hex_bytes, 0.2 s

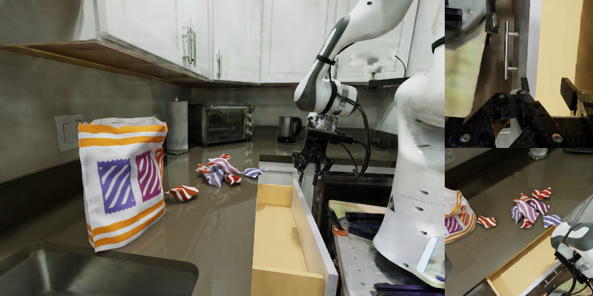R 300 268 713, -19 97 -17, -98 -16 15, 44. Camera 308, 0 21 98, 100 -1 0

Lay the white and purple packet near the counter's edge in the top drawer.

7F789D78083C82064A80D
